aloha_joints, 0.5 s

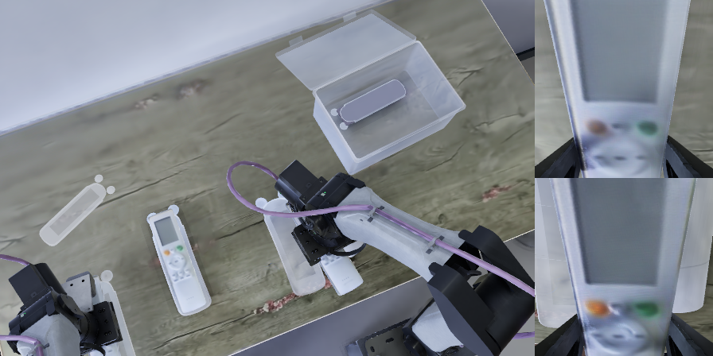R joints 23 91 51 -54 0 16, 219 -135 63, -5 -1 -100, 13 -99 1, 52. L joints 17 89 47 -49 0 18, 220 300 52, -3 0 -100, -2 -100 0, 51. Camera 72 38 1047, 29 -12 -95, -37 -93 0
[0.301, 1.551, 0.812, -0.853, -0.008, 0.319, 0.57, 0.402, 1.584, 0.897, -0.934, -0.006, 0.277, 0.58]

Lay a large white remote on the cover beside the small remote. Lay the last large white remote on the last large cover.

[0.271, 1.582, 0.769, -0.759, -0.010, 0.263, 0.50, 0.498, 1.735, 0.991, -0.840, 0.005, 0.475, 0.53]
